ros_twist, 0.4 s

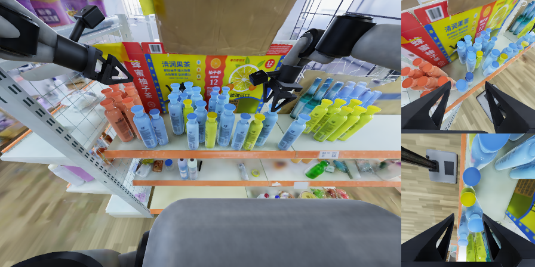R 463 -189 234, -1 10 -100, 99 10 0, 56. L 440 288 344, 63 -44 -64, -57 -82 0, 69. Base. Camera 66 60 494, 69 0 -72, 1 -100 0

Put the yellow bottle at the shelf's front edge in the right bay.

right_twist: {linear: {x: -0.008, y: 0.011, z: -0.031}, angular: {x: -0.02, y: 0.02, z: 0.03}}
right_gripper: {position: 0.057}
left_twist: {linear: {x: 0.000, y: 0.000, z: 0.000}, angular: {x: 0.00, y: 0.00, z: 0.00}}
left_gripper: {position: 0.070}
cmd_vel: {linear: {x: 0.000, y: 0.000}, angular: {z: 0.000}}
